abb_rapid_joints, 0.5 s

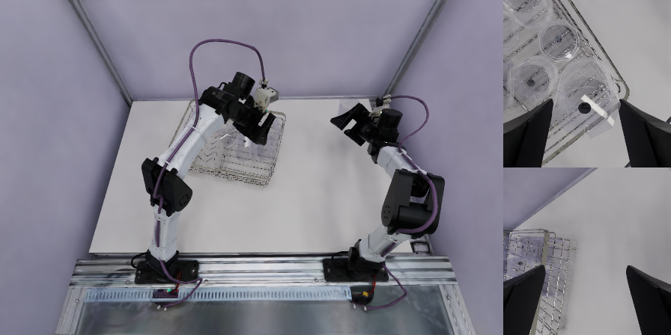R joints -12 95 60 9 -31 35, 467 -300 168, 87 33 -37, -3 -70 -71, 89. L joints -33 120 129 -66 17 10, 385 4 227, 28 -54 -80, -77 -62 15, 68. Camera -163 16 948, 51 1 -86, -1 -100 -2
T_ROB_R: MoveAbsJ [-12.4,95.3,59.6,9.5,-30.5,35.4], vmax, fine, tool0;
T_ROB_R: g_MoveTo 88.7;
T_ROB_L: MoveAbsJ [-32.8,120.2,129.5,-66.0,17.4,10.4], vmax, fine, tool0;
T_ROB_L: g_MoveTo 68.4;

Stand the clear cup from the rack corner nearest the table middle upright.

T_ROB_R: MoveAbsJ [-11.3,82.7,43.1,32.5,-44.7,77.9], vmax, fine, tool0;
T_ROB_R: g_MoveTo 89.8;
T_ROB_L: MoveAbsJ [-28.0,103.4,91.7,-14.4,30.1,-44.2], vmax, fine, tool0;
T_ROB_L: g_MoveTo 51.9;
